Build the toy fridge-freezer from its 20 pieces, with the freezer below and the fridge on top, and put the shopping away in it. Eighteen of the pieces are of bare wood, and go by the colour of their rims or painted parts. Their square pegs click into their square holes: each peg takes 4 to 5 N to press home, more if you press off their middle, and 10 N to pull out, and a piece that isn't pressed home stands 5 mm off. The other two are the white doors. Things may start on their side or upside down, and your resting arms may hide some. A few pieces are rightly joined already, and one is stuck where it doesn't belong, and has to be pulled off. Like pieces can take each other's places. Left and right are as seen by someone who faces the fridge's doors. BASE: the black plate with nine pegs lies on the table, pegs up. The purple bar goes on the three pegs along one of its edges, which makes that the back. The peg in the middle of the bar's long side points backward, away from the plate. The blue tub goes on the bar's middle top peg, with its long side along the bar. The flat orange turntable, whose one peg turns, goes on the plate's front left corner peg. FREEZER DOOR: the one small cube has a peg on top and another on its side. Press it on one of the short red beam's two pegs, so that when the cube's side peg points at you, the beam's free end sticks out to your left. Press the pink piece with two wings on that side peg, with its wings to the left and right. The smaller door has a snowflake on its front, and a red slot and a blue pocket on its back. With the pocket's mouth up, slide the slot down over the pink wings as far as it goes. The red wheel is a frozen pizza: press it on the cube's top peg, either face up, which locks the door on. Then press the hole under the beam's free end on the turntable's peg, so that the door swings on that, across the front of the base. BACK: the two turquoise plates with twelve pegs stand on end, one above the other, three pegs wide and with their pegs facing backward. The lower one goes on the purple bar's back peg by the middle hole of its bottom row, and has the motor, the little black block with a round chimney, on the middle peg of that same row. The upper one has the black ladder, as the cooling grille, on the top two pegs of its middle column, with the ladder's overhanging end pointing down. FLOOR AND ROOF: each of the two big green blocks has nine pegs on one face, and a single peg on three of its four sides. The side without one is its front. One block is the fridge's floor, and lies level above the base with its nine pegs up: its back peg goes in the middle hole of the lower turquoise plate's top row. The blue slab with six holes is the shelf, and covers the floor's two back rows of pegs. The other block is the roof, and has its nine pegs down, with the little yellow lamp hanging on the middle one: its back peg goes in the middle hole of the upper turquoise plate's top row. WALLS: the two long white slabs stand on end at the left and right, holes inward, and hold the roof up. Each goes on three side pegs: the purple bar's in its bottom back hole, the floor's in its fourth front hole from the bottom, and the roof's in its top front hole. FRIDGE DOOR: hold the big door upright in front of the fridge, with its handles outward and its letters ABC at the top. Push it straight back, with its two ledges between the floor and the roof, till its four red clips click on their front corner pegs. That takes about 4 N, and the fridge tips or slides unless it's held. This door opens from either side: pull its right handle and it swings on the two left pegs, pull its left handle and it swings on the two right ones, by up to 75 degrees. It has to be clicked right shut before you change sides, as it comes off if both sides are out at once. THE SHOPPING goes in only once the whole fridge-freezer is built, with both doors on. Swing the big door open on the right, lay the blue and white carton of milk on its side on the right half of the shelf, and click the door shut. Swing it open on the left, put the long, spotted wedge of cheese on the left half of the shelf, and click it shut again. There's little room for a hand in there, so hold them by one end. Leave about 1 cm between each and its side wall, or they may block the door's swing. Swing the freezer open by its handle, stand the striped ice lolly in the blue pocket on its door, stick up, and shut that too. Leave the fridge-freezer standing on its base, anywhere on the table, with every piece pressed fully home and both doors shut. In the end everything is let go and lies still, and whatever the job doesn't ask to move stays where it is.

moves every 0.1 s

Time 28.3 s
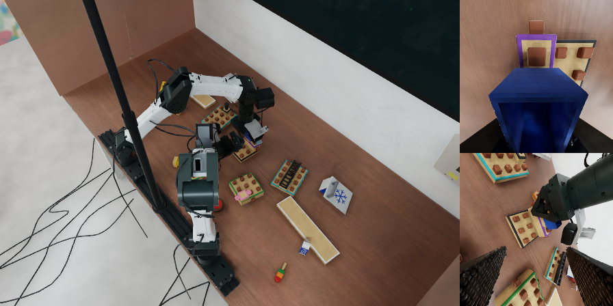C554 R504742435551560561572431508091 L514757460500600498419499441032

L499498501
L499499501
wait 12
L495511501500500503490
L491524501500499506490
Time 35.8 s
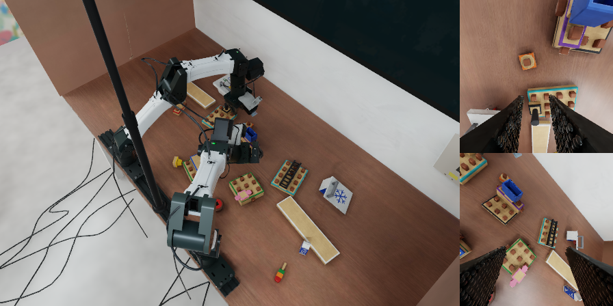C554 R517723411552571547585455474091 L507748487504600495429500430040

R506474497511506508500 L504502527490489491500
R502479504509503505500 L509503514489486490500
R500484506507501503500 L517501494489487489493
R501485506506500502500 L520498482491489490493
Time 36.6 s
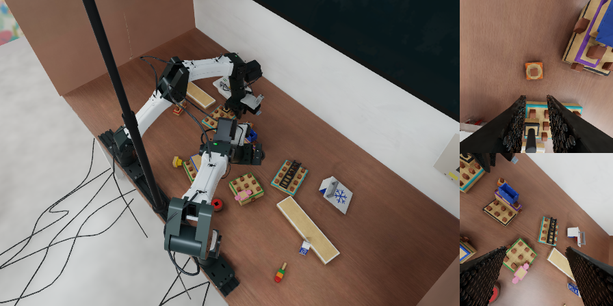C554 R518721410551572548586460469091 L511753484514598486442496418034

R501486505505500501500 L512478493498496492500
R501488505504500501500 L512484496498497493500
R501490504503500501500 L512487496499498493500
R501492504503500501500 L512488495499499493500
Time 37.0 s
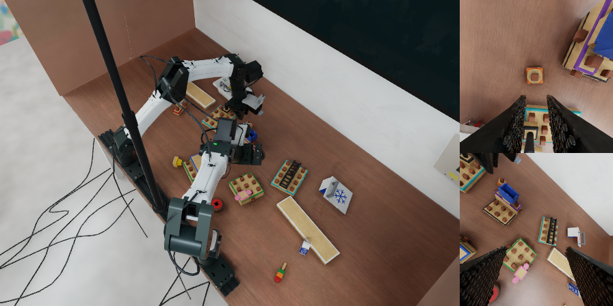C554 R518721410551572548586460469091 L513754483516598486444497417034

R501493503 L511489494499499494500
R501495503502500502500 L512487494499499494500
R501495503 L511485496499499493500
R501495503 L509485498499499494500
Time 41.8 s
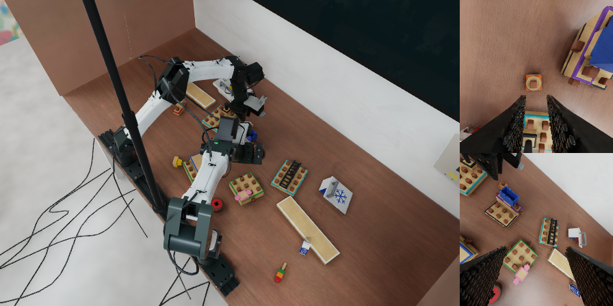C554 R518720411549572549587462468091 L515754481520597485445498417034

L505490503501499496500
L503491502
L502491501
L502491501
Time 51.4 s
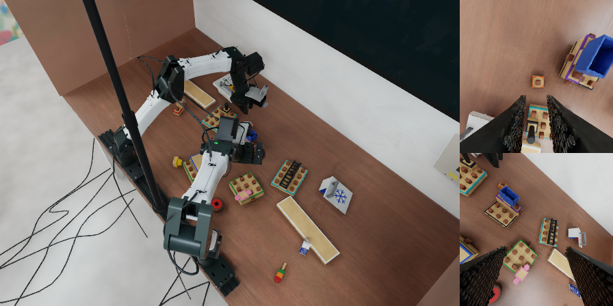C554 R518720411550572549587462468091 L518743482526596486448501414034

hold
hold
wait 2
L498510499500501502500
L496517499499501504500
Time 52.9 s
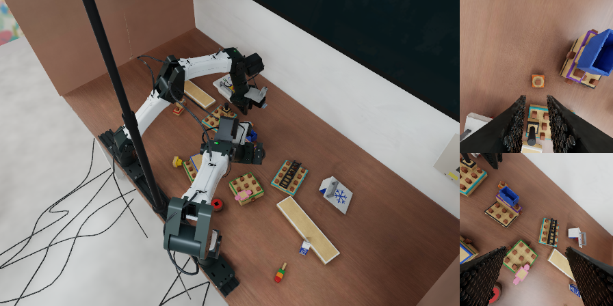C554 R518720411550572549587462468091 L518745482526596486447502415034

L500525497499500504500
L497525496499500505500
L496525496499500506500
L495525495498500506500
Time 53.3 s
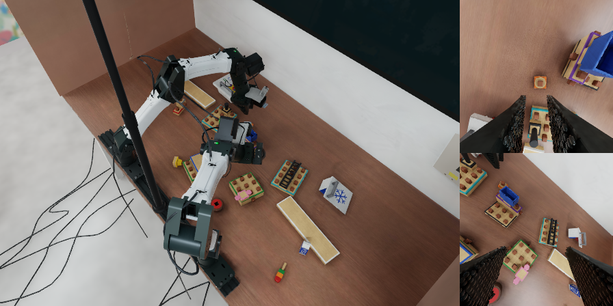C554 R518720411550572549587462468091 L518745483527595487447503415034

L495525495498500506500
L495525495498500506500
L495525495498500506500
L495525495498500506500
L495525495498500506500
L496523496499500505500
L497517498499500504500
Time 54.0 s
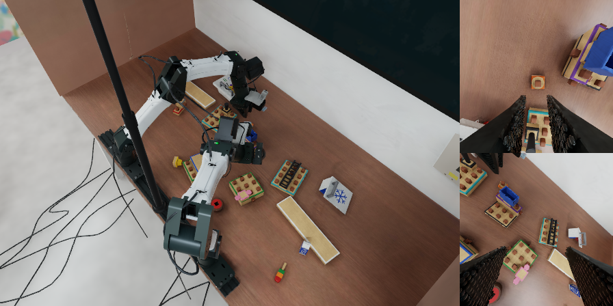C554 R518720411550572549587462468091 L517750482523596485447499415034

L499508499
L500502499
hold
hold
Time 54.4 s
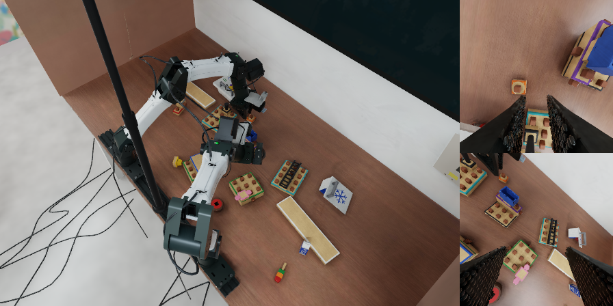C554 R518720411550572549587462468091 L517751482522596485447499415034

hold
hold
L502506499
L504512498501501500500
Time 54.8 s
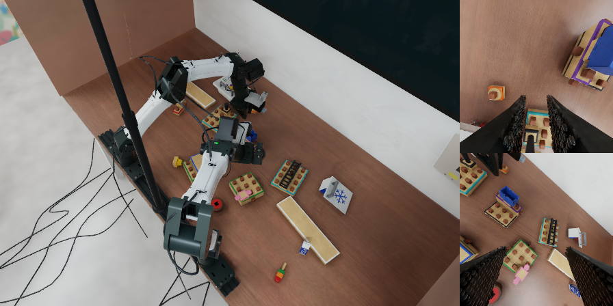C554 R518720411550572549587462468091 L517751482522596485447499415034

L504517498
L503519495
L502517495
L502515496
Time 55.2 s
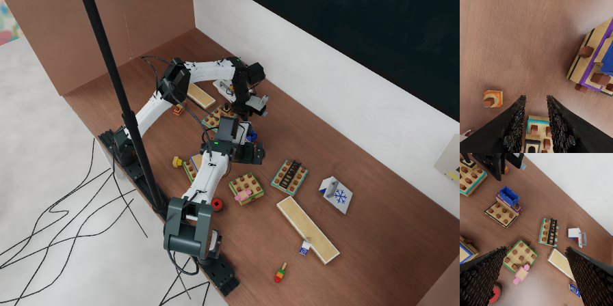C554 R518720411550572549587462468091 L518756482523596485446500416034

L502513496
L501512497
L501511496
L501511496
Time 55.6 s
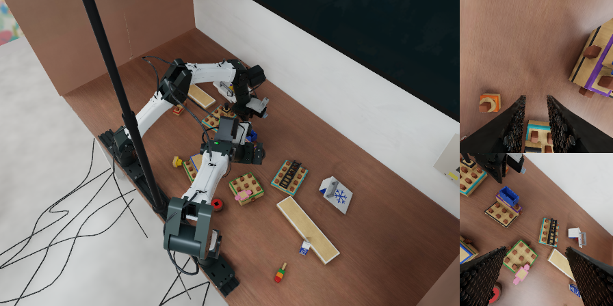C554 R518720411550572549587462468091 L519758481523596485446500416034

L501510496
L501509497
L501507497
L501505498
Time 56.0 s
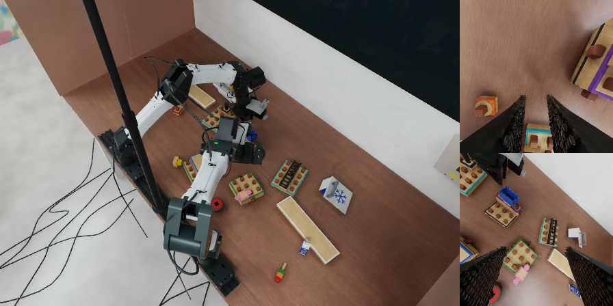C554 R518720411550572549587462468091 L519760481522596485446499416034

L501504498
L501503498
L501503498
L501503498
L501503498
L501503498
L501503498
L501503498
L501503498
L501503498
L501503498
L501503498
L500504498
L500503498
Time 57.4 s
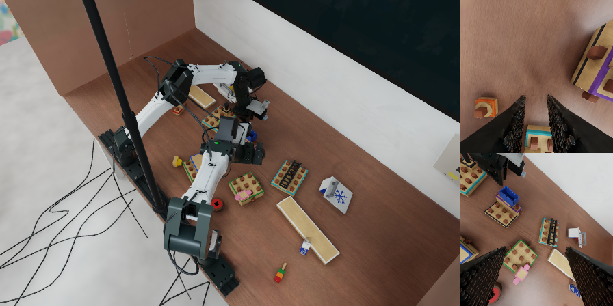C554 R518720411550572549587462468091 L519760481522596485446500416034

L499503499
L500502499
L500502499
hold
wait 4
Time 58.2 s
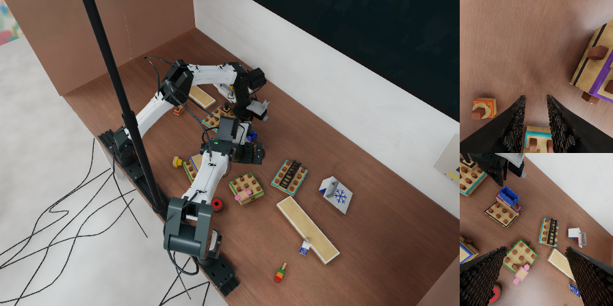C554 R518720411550572549587462468091 L519760481522596485446499416034

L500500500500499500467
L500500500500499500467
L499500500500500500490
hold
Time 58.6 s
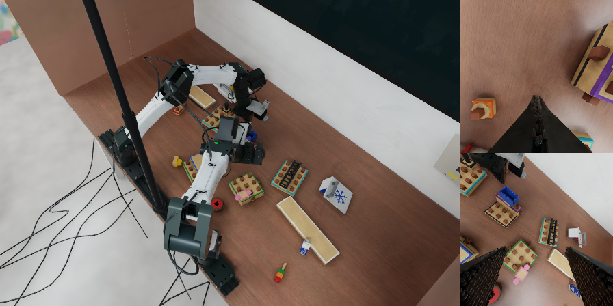C554 R518720411550572549587462468091 L519761481522596485447499415000

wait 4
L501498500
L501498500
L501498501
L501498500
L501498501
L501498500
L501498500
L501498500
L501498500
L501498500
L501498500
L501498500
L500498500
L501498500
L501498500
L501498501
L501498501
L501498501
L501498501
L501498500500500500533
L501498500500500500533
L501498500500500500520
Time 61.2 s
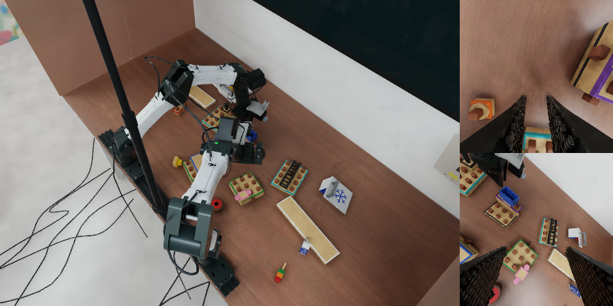C554 R518720411550572549587462468091 L519761480522597485447499415033

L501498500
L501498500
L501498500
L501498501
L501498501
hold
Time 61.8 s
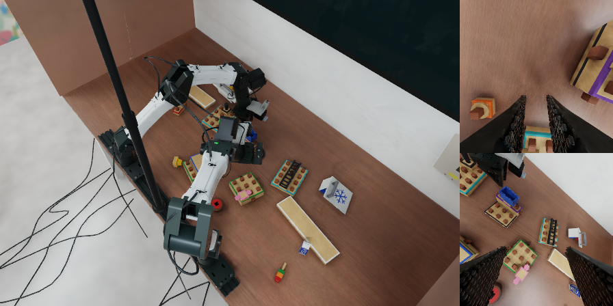C554 R518720411550572549587462468091 L519761480522597485447499415033

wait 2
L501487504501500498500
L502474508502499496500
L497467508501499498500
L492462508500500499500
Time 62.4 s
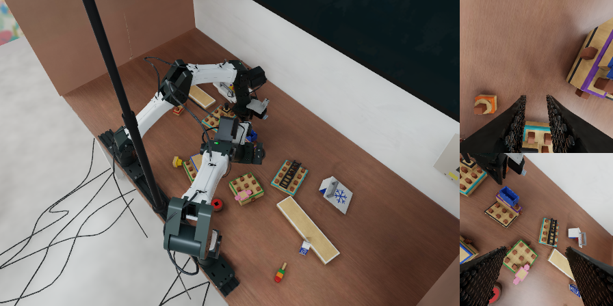C554 R518720411550572549587462468091 L518758480520597485447498415033

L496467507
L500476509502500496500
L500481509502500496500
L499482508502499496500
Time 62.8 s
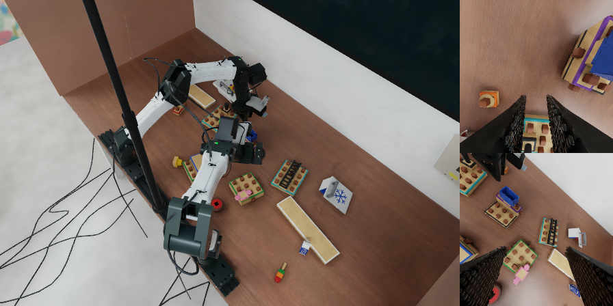C554 R518720411550572549587462468091 L517754480519597484446496416033

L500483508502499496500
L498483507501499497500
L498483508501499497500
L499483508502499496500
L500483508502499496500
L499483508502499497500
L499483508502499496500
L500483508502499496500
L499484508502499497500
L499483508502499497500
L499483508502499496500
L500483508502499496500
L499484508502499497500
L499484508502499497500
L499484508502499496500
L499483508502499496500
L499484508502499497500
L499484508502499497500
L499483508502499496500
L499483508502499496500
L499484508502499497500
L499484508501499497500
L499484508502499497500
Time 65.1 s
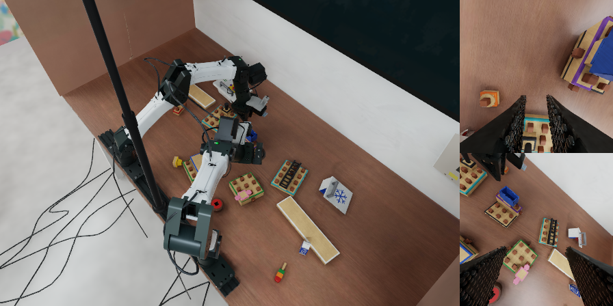C554 R518720411550572549587462468091 L517754480519597484446496416033

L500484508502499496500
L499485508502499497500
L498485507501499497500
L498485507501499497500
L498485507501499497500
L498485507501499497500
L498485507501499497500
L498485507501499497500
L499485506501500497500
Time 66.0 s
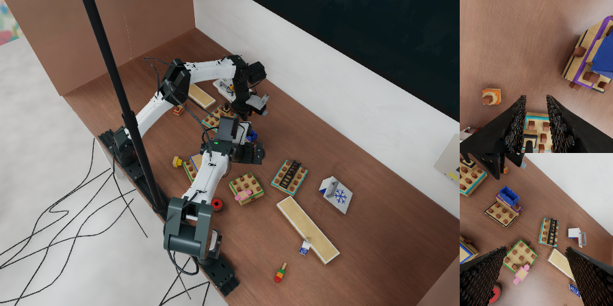C554 R518720411550572549587462468091 L517753481520597484447497415033

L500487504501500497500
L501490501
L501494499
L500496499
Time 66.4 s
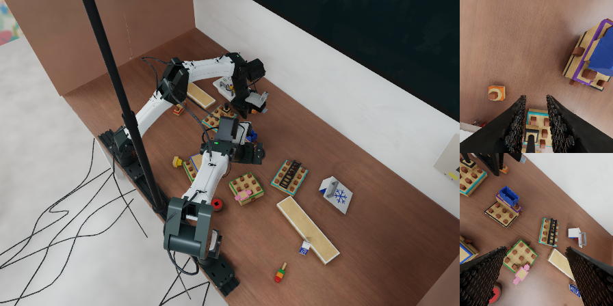C554 R518720411550572549587462468091 L517751482521597485447499415033

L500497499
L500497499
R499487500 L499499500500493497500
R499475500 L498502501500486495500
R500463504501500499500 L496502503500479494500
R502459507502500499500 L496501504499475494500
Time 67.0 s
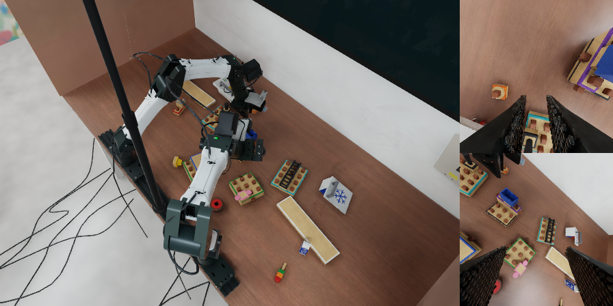C554 R518713410549573547587462468091 L518751483530595490457505410033

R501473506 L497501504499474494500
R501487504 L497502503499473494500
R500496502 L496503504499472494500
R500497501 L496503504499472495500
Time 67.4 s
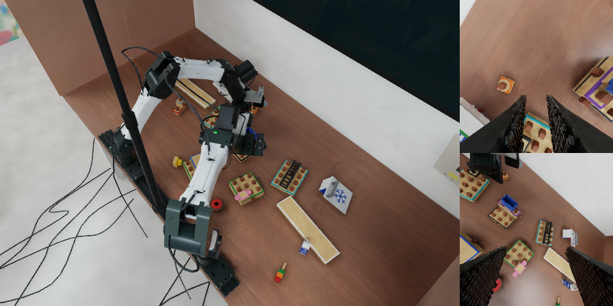C554 R518709411549573548587462468091 L519751485541591500481509402033

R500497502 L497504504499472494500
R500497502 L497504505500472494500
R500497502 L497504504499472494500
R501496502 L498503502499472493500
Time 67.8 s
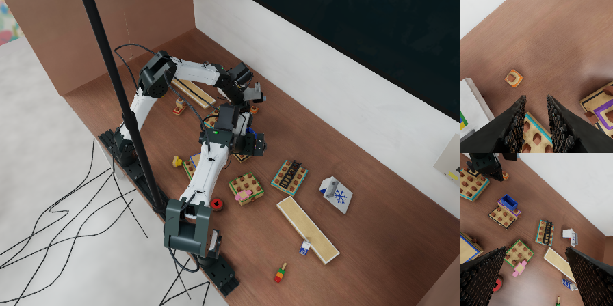C554 R518709411549573548587462468091 L519752488548587513508510401033

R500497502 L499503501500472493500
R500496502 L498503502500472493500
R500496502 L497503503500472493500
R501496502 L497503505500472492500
